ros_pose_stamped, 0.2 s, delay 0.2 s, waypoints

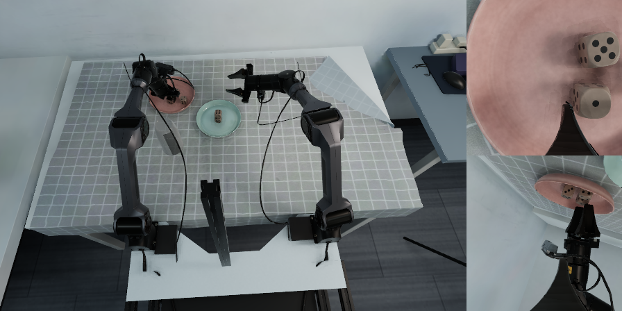R 514 -8 144, 30 89 -34, -92 18 -35, 49. L 545 252 45, 22 -12 -97, -38 -92 2, 45. Camera -196 -7 937, 46 0 -89, -4 -100 -2
right_pose: {position: {x: 0.5141, y: -0.0084, z: 0.1442}, orientation: {x: -0.595, y: 0.563, z: 0.241, w: 0.520}}
right_gripper: {position: 0.0491}
left_pose: {position: {x: 0.5454, y: 0.2523, z: 0.0451}, orientation: {x: 0.973, y: -0.193, z: 0.121, w: 0.036}}
left_gripper: {position: 0.0451}

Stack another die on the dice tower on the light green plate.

right_pose: {position: {x: 0.5141, y: -0.0084, z: 0.1449}, orientation: {x: -0.599, y: 0.559, z: 0.239, w: 0.521}}
right_gripper: {position: 0.0501}
left_pose: {position: {x: 0.5551, y: 0.2509, z: 0.0274}, orientation: {x: 0.971, y: -0.198, z: 0.131, w: 0.025}}
left_gripper: {position: 0.0461}
